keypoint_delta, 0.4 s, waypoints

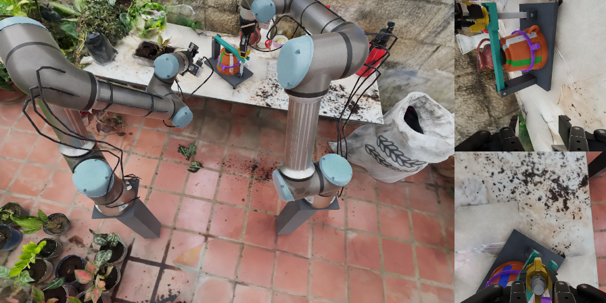R 91 776 972, -5 100 -2, -28 -4 -96, 28. L -137 759 908, 19 55 81, -46 78 -42, 52. Camera 947, 2 87 49, 100 -2 0

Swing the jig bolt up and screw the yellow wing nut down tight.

R499502500505500461495501539 L499499501499505497503498501
